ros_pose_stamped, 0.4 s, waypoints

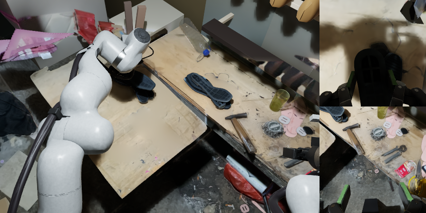R 346 -364 380, 44 -2 -90, 0 -100 2, 86. L 792 320 115, 16 40 -90, 89 -46 -5, 56. Camera -4 43 1206, 49 5 -87, 10 -99 0
right_pose: {position: {x: 0.3456, y: -0.3639, z: 0.3804}, orientation: {x: 0.974, y: 0.004, z: 0.227, w: 0.010}}
right_gripper: {position: 0.0856}
left_pose: {position: {x: 0.7915, y: 0.3195, z: 0.1146}, orientation: {x: -0.837, y: -0.501, z: -0.174, w: 0.134}}
left_gripper: {position: 0.0559}

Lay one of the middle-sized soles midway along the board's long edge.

left_pose: {position: {x: 0.7915, y: 0.3195, z: 0.1146}, orientation: {x: -0.838, y: -0.499, z: -0.173, w: 0.135}}
left_gripper: {position: 0.0174}
